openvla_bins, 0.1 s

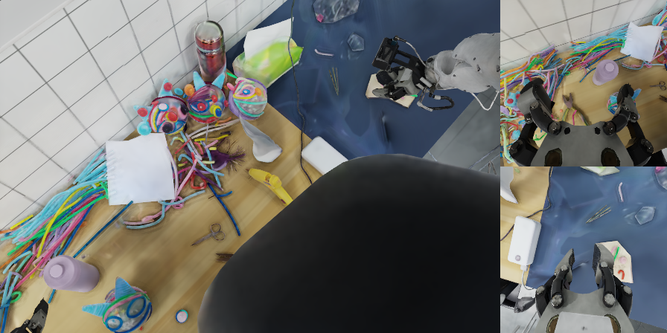R 323 -201 1033, -57 3 82, 44 -83 34, 35. L -431 270 731, -35 -47 81, 90 -42 15, 120. Camera 1016, 0 -35 -94

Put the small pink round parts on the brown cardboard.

114 139 116 125 127 120 74 128 128 128 128 128 128 255
